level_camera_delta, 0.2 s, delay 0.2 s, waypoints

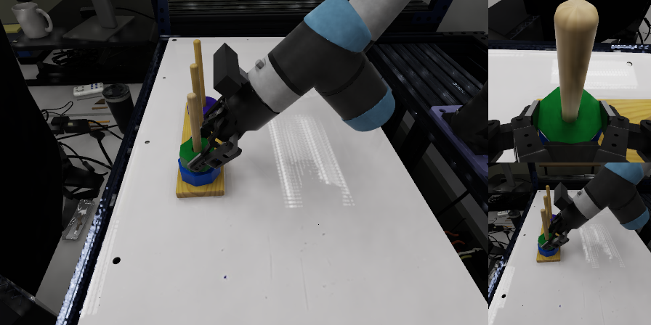R -79 339 353, -71 71 -5, -7 0 100, 56. Camera 411, 0 72 69, 100 0 0

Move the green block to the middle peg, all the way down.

R501479500500500500460
